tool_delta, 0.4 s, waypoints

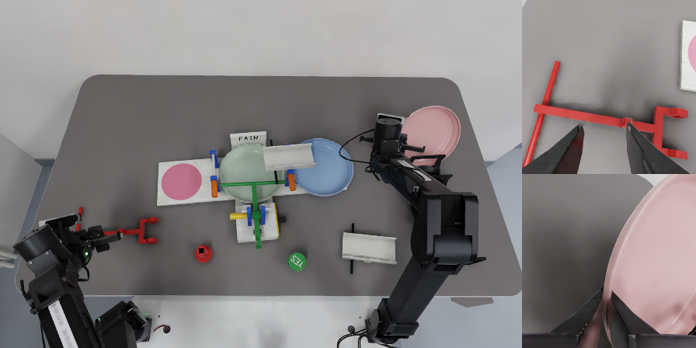R 416 802 502, 52 55 65, 85 -31 -42, 5. L -394 742 196, -18 76 63, 96 1 26, 30. Camera 896, 1 90 43, 100 -1 0

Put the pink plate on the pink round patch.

R518500498499498499495 L501500500500499500499
